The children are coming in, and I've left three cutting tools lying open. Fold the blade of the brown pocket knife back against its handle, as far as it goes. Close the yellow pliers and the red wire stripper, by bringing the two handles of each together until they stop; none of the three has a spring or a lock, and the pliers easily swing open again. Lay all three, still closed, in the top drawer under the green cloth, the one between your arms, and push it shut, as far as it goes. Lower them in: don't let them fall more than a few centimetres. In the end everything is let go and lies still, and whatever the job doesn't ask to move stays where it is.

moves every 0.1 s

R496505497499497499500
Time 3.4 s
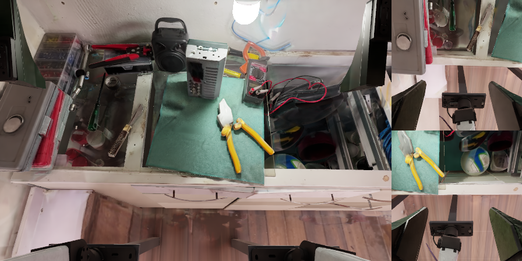C566 R568569299498589546600504496087 L430569302501588547600499501087

R492510494499494499500
R485520487498487497494
R478523482499481495494
R480516485501483495500
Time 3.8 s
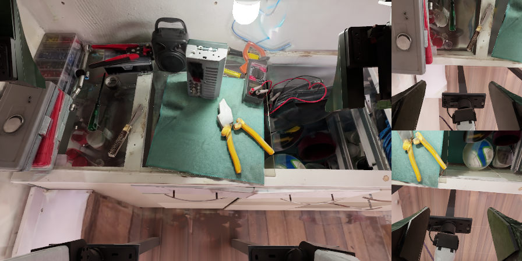C566 R563577295494592540600503507081 L430569302501588547600499501087

R481516486502482494495
R481520488502481494495
R483520488501483494500
R483520487501482494494
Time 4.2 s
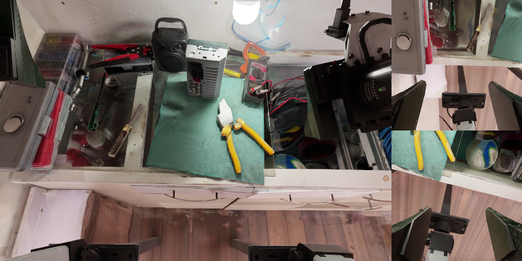C566 R556584290490592537597501525076 L430569302501588547600499501087

R483521487502481493495
R485520488502483493500
R484522487502483493495
R483523488503482493495
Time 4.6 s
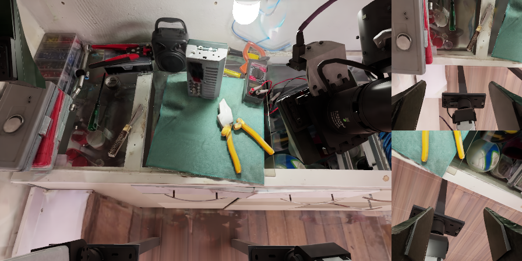C566 R550592284488593533590496543069 L430569302501588547600499501087

R485521489502484493500
R485522488503483493495
R484523489504483493495
R486521489503485494500
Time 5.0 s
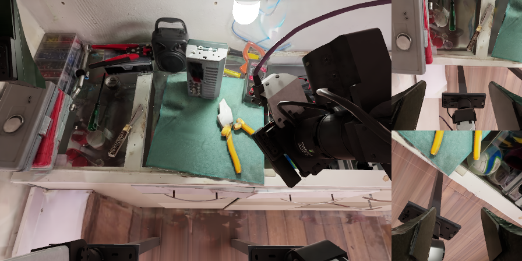C566 R544601279487594530580492560063 L430569302501588547600499501087

R485522489504484494494
R483524490504483493495
R485523490504485494500
R484523490505484494495
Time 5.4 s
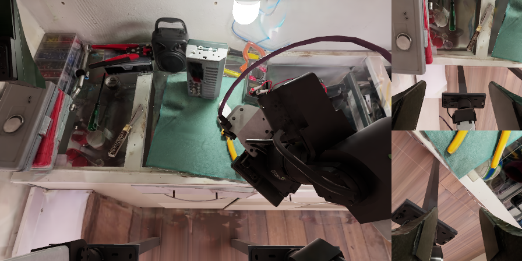C566 R538610274486595527566488574057 L430569302501588547600499501087

R483524491506484494495
R484522491505485494500
R484524492505486494494
R483526492506485495495
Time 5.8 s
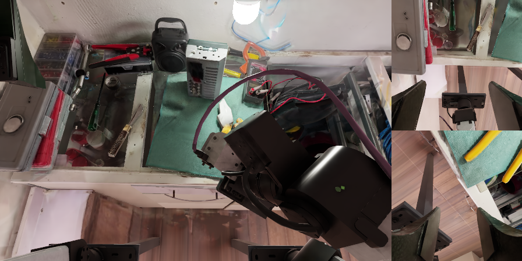C566 R532618269486595527550483585050 L430569302501588547600499501087

R485524492506487495500
R484526492506486495495
R481527494507486495495
R483526494506488496500
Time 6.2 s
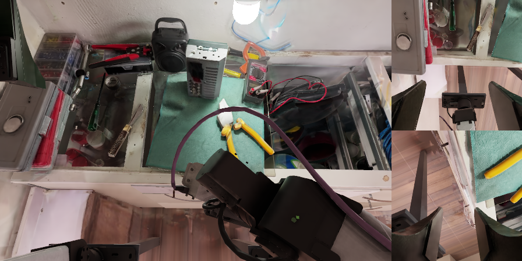C566 R526627264486595527531478593044 L430569302501588547600499501087

R482528494506487496494
R480529494507487497495
R481526495506487497500
R481529495506489497500
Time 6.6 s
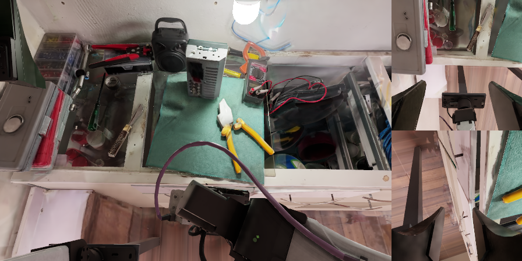C566 R520637261486595527514475596039 L430569302501588547600499501087

R479530498507490498500
R480531497507490498500
R482532500506493500495
R483528504505497502495
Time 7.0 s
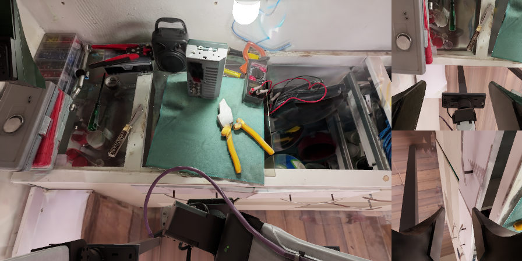C566 R516648258486595528503472596036 L430569302501588547600499501087

R485526506505499502500
R487521506504499502500
R490514505504499502500
R494511506504500501500
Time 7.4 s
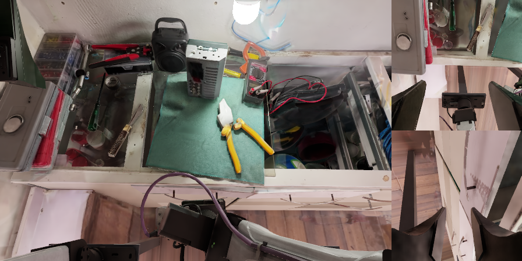C566 R511654259484594529503471596035 L430569302501588547600499501087

R497511506503500500500
R500512505
R502511504
R503510504
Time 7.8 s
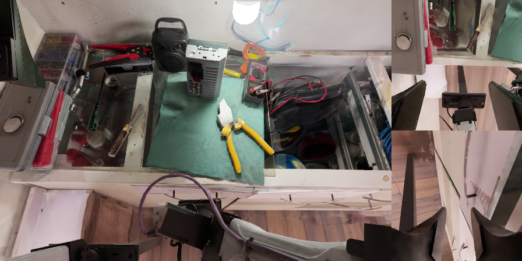C566 R509657260483594530503470595035 L430569302501588547600499501087

R503510505
R504511505
R505508504
R506505504
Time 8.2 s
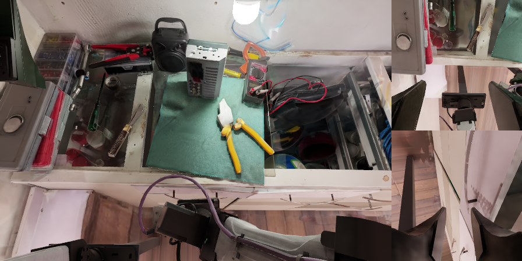C566 R509660261483594530503470595035 L430569302501588547600499501087

R506503503
R507503503
R508503502502500497500
R509503502501500497500
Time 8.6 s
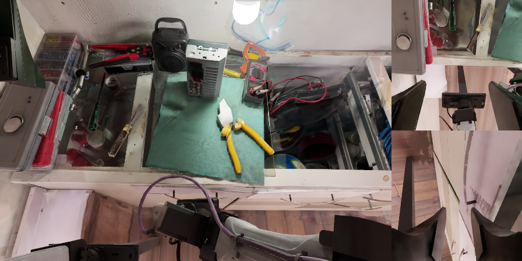C566 R509660261482594530503470595035 L430569302501588547600499501087

R508502502501500497500
R505501502
R503500501
R502500500
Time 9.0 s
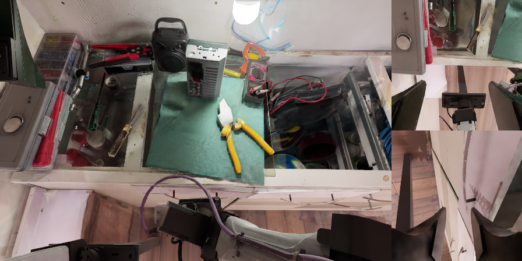C566 R510660262484594531502469595035 L430569302501588547600499501087

hold
hold
hold
R500505502 L500505501
R500511505 L500510501502500500500
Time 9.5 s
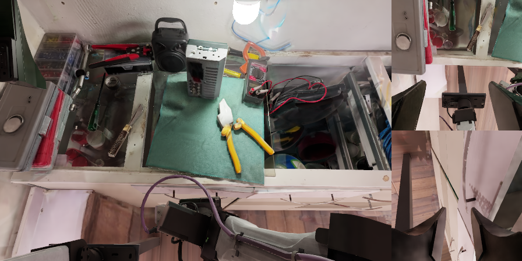C566 R510661262485594531502469595035 L430571302501589546600499501087

R497520511 L501521503505500500500
R493526516501501501500 L501525504509500501500
R488525515501500503500 L502526508513500501500
R483521514502499505500 L501526514517500501500
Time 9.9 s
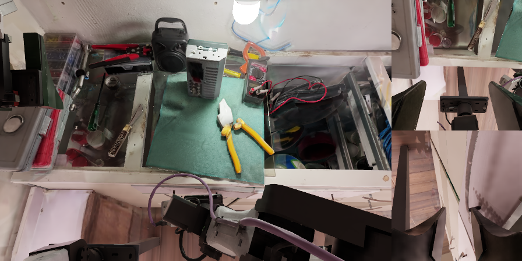C566 R513670265491595531502469595035 L431583300501589546600499501087

R479513513502498507500 L501528519518503501500
R482511510501499506500 L501530522518506501500
R482505508501499506500 L502517523517507501500
R483503506500499506500 L503516525518512502500
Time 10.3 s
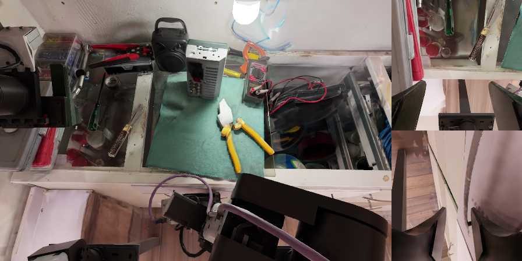C566 R512674267489594532501468595035 L431597302502585552600499498087

R483502506500499505500 L503517526519517502500
R484501505500500505500 L503514521516516502500
R484500504500500505500 L503516524516518502500
R484499504500500505500 L503516529518521502500
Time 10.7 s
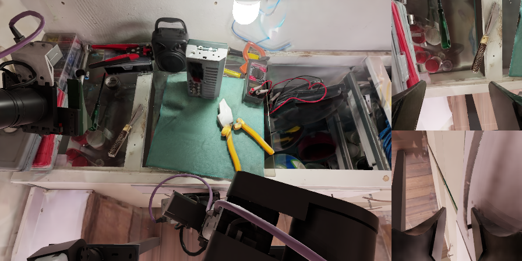C566 R512675267489594532501468595035 L433607305509580559599500484087

R484498504500500505500 L503514525516518502500
R484498503500500505465 L503513530516520502500
R484498503500500505465 L504515537515522502500
R487499502499500504483 L503514534513520501500
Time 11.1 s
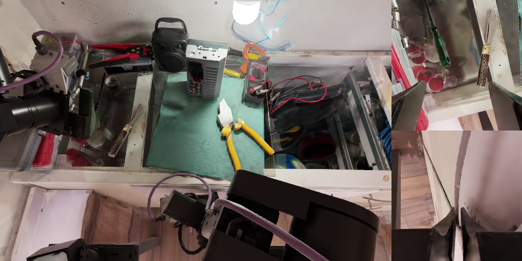C566 R512674269489593534499465594006 L434615312519575563595503468087

R488501497497501505494 L504513537510521501500
R488501498497502505494 L505508543511522502500
R488501498497502505494 L504504541510520502500
R488501498497502506494 L504495547511521503500
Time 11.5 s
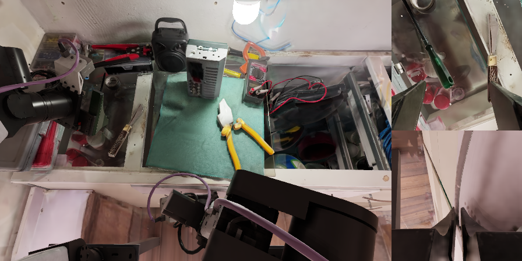C566 R512674269490593534499466594006 L435623320529575559588504452087

R488501498498502506495 L505487552512523503500
R488501498498502506495 L505486549511521502500
R488501494498502506495 L506489547509522502500
R488501490498502506495 L508491545508523501500
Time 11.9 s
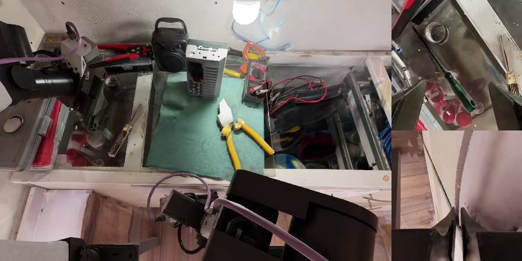C566 R512674269490593534499466594006 L434621335537571560578511439087

R488501489498502506495 L509491538506521500500
R489501474498502506495 L511494532503522500500
R489501461498502506495 L512496528501522499500
R489500460498502507495 L512497524500520499500
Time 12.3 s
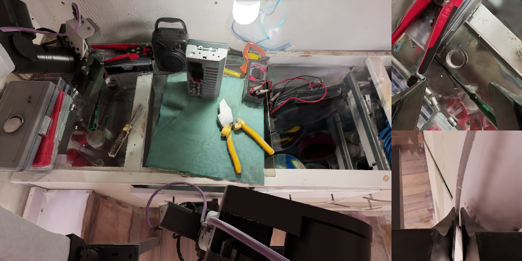C566 R512674263492593535497464593005 L433619349544569557566518427087

R489500456497503508495 L512499518499518498500
R489500454496505509495 L513501512497517497500
R489500450496505509495 L512499514498516496500
R489500447495505510495 L512500514497516496500
